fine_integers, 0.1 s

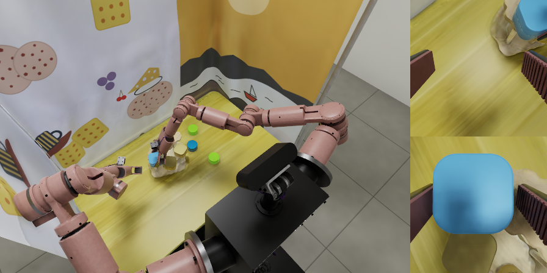R 494 76 134, 17 40 -90, 92 -40 0, 70. L 484 204 204, 41 -34 -85, -65 -76 0, 80. Camera -143 292 1226, 44 -36 -82, -63 -78 0
49412,7645,13450,-23792,-15546,-5466,7017,48424,20427,20357,26774,-9847,7681,7975

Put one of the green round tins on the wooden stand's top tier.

48997,6860,14289,-23752,-15566,-5385,7148,48410,20455,20334,26786,-9835,7672,8135
